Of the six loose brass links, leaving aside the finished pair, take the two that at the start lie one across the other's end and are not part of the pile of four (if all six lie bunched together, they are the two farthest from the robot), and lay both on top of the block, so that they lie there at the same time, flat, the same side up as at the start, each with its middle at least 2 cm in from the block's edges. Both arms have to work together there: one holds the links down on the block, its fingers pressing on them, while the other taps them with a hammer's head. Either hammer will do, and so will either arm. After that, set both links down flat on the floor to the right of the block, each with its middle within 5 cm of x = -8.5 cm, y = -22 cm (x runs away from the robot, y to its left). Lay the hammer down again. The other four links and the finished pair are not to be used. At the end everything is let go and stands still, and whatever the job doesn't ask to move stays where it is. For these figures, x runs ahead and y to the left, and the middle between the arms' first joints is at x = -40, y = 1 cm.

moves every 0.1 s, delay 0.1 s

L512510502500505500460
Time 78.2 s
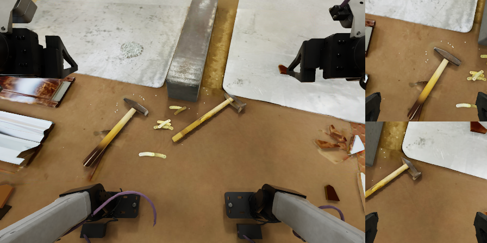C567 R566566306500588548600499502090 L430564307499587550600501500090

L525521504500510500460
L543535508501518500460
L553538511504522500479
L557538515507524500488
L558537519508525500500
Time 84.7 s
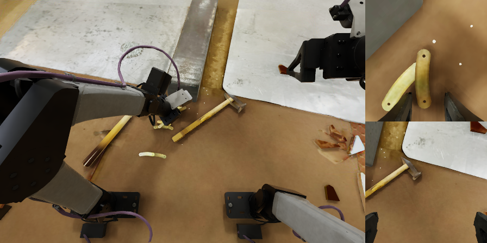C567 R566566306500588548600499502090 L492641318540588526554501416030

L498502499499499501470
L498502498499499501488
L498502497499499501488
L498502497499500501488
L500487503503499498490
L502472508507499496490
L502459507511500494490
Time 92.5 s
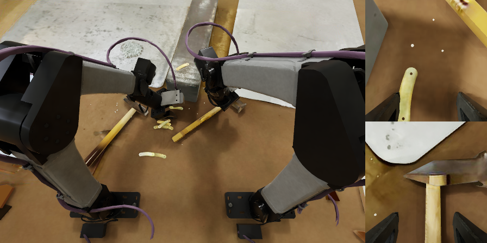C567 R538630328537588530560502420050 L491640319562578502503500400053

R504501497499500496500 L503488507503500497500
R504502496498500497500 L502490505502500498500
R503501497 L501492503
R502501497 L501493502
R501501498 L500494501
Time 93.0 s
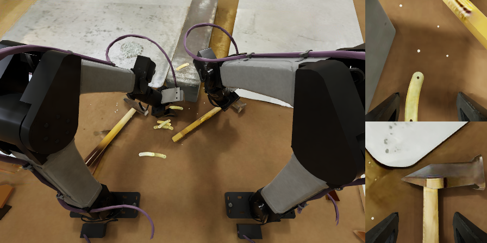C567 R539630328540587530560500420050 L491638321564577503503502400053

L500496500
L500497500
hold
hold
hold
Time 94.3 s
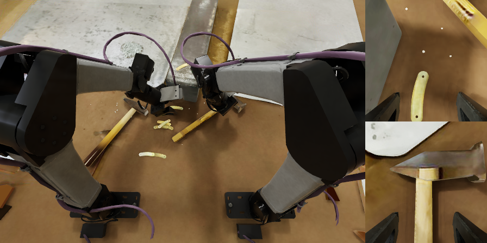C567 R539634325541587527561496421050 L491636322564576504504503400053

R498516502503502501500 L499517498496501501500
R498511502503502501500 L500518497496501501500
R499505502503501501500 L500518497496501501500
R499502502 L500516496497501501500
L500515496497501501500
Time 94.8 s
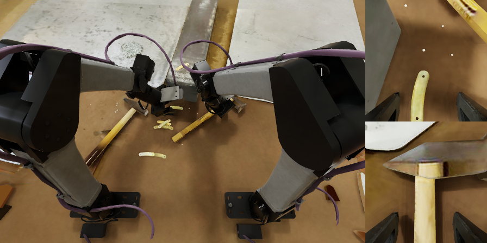C567 R538639325541587528560497420050 L491638322564577503503502400053

L500513497
L500513497
L500513497
L500513497
R499498501 L500511497
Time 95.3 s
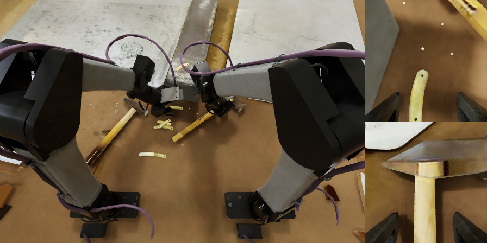C567 R538640325540587528560498420050 L491639322564577502503501400053

R500498501 L501506499
L500504499
L500504499
L500504498
L499504498
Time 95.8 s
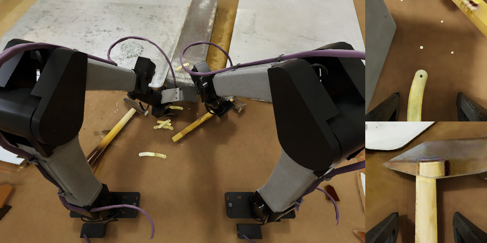C567 R538640325540587529560499420050 L491641322564577502502500400053

L499505498
L498507498
L498507498
L498507497
L497506497498499502500
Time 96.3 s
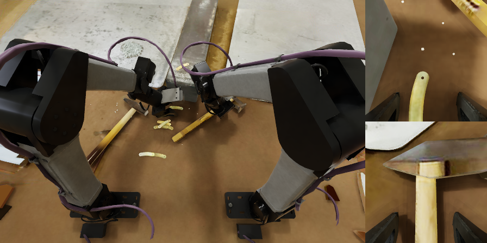C567 R538640325540587529560499420050 L492641322565576502502501400053

L497507497498499503500
L497506497498499503500
L497507497498499503500
L496507497498499503500
L496506497498499502500
L496506497498499502500
L497507497498499503500
L497507497498499503500
L497506497498499503500
R500500500499500500460 L496506497498499502460
R500500500499500500460 L496506497498499502460
R499500500499500500469 L496507496498499503465
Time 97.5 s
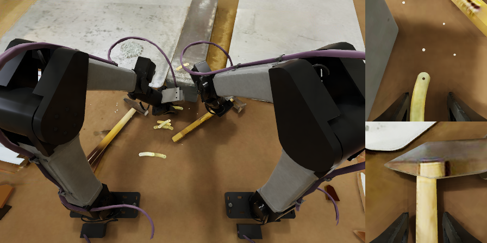C567 R538639325540587529560499420025 L492641323566575502502501400025

R499500500500500500481 L497506495498499503485
R499500500500500500481 L496506496498499503488
R499500500500500500481 L496506496498499503488
L496505496498499502488
R499494502501500500490 L498493497500499500490
R499487504503500500490 L499480498503499498490
R499481504505499501490 L499469495506499497490
R499475505507497503490 L499458493509499497490
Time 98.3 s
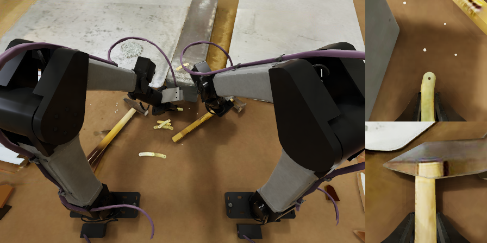C567 R538639325541587529560498420020 L491641322565576503502502400012

R498467506512494506490 L501441496512498495490
R497465506515491509490 L504427502516496494490
R494464508519486515490 L505419507517493493490
R493462512522483520490 L506418507515490493490
R490459516528478528490 L511424515510486493490
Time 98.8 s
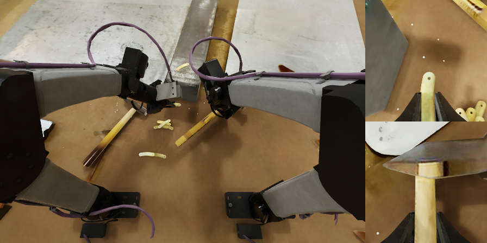C567 R540630321531586540565511425020 L490623320565575515508513401012

R485454521532474534490 L515431522505483494490
R478450525535471540490 L520442535500481494490
R471445530537468545490 L523447544497478494490
R464439533537466549490 L524466546494479494490
R461433533537464550490 L523484544490480495490
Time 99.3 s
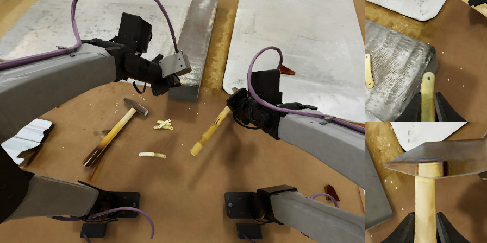C567 R544623320487578561563554444020 L496605331562573530529514405012

R457427532535462551490 L519497536490483496490
R457426528532461550490 L518499532492486497490
R457426523527461548490 L514496523496490497490
R460420522526461545490 L512492517499493496490
R465416521525463538490 L508489511501496496490
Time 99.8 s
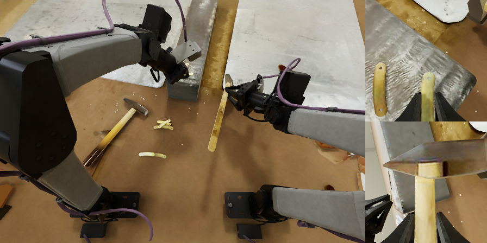C567 R536615328435543563528590468020 L501612342554579528546500411012

R470418515523464532490 L507485509503499496490
R476428506520467523490 L507486508504500496490
R480440499516470516490 L507488507504500496490
R484453494514475510490 L506490507504500496490
R488462493512479506490 L506493507504500497490
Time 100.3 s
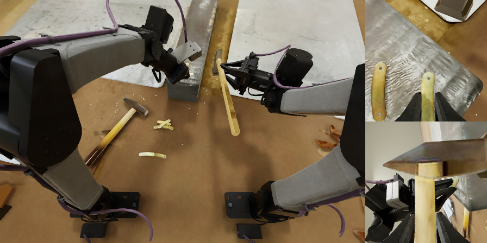C567 R528597338411508545500598482020 L502613343554579528549498413012

R491473492511484503490 L506495506504501497490
R493479493511488501490 L505498506503500498490
R494483493511490500490 L504500505503500498490
R495485495510492500490 L503502504
R495486496510493499490 L503502502
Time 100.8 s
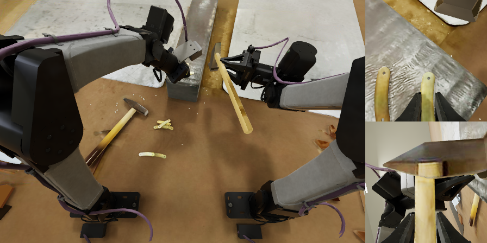C567 R527593337407503536496599484020 L502613344554578530549499413012

R496486497510493499490 L503502501
R496488497510494499490 L502501500
R497491497508496499490 L502501499
R498495498506498499490 L502501499
R499497499503500500490 L502501499
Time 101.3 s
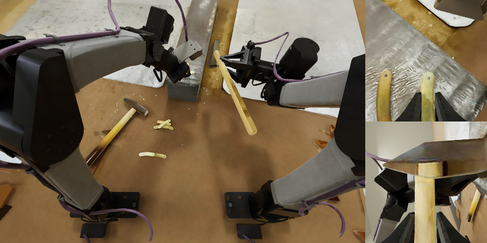C567 R526590336405501531497599490020 L503614345555578531549500413012

R500498501 L502501499
L501501499
R500501502 L501501498
R500502502 L501501498
R501503501 L501501498
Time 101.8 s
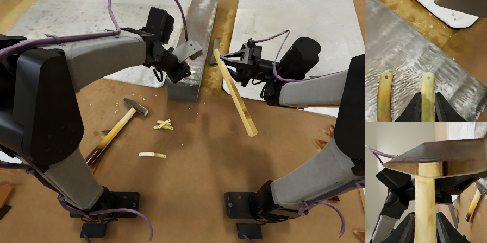C567 R526589336404500530498600493020 L503614345555577532549501413012

R501503501 L500501498
R501502501 L500501498
L500501498
L500501498
L500501498
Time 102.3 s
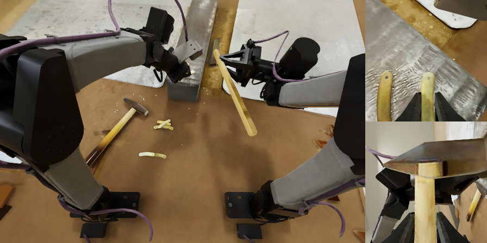C567 R526589336405500530498600493020 L503614345555577532549501413012

L500501498
L500501498
L500501498
L503490502502501499519
L505478507505501497519
L505478507506501497515
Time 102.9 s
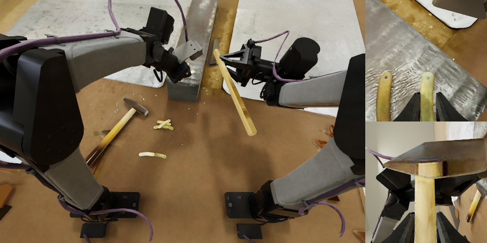C567 R526589336405500530498600493020 L503614345556577531549500413021

L502479510506500497500
L502479510506500497500
L502479510506500497500
L500482505505500498500
L498486501503500499500
L497479501505500497500
L496473501507499495500
L494466502510500490507
L493458504513500486507
L491454510516500482500
